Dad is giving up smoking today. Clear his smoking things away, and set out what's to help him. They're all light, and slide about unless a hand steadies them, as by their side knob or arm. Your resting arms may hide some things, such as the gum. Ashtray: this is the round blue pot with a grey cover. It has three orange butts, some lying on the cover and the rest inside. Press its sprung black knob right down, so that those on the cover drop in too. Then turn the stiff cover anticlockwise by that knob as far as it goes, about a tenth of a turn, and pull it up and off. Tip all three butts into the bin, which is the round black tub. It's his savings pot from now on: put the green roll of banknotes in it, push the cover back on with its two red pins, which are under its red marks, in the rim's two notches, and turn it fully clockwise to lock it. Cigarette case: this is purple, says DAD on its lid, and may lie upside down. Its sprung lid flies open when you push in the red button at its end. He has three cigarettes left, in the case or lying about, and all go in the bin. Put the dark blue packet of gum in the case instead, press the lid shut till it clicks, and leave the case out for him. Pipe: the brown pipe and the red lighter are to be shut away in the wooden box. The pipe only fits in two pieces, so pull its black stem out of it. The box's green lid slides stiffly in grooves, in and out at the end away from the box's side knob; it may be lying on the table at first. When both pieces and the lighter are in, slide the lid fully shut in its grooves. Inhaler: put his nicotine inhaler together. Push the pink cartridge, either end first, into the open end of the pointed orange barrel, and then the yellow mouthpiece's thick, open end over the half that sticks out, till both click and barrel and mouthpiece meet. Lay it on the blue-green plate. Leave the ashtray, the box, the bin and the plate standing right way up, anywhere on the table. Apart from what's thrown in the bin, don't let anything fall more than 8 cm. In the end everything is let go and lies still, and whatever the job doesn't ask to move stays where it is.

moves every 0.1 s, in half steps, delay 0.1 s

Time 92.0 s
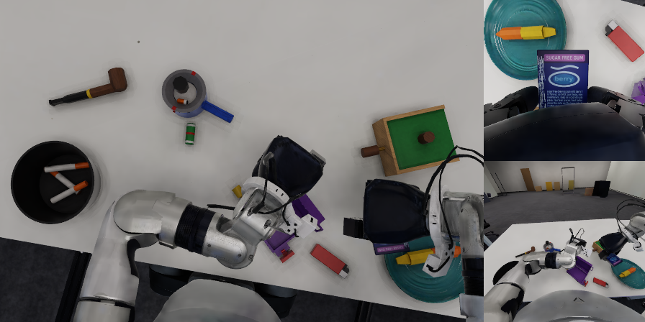C584 R553653244528595484405525482049e562602212 L517661259503599484574508566048e463635246

R408498491502476500490e481476508 L436484528493478485505
R408500491500476500490e477476515 L433488530492476483505
R412504488500478500490 L433490530492476483505
R412504488500478500490 L432488529492476481505
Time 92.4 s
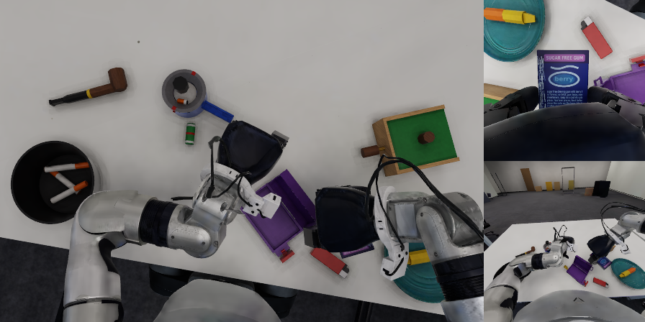C584 R538652243532594490409527468049e559598214 L505658265514597482564505577048e451636245

R412502488500478498490 L432486529492478483505
R414504489500478498490 L433484530494478483505
R420514488500480500490 L433482530494478483505
R427524491500482500490 L429482531494476481505
